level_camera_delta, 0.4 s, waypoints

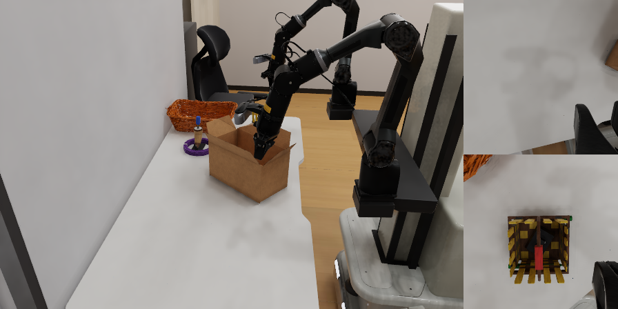R 171 546 1540, -12 98 14, 77 0 64, 0. L 75 501 898, -24 97 8, 32 0 95, 23. Camera 758, 0 49 87, 100 0 0

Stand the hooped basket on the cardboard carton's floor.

R481553453500501500540 L500500500500500500501
